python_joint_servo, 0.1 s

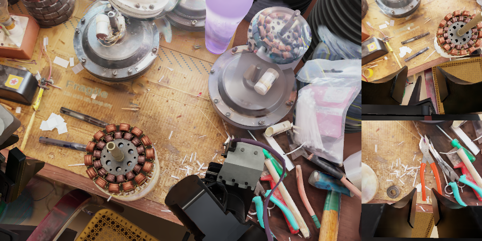R joints 64 109 75 -29 33 49, 253 -47 69, 66 10 -74, 12 -99 -2, 29. L joints -47 40 42 -44 -21 -16, 184 279 177, 74 -27 -62, -35 -93 -2, 60. Camera 153 -3 748, 28 11 -95, 35 -94 0
right.servo_j([1.113, 1.909, 1.318, -0.508, 0.579, 0.852])
right.gripper.move(0.029)
left.servo_j([-0.823, 0.695, 0.730, -0.763, -0.368, -0.282])
left.gripper.move(0.060)

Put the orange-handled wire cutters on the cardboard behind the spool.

right.servo_j([1.112, 1.910, 1.323, -0.522, 0.574, 0.845])
right.gripper.move(0.028)
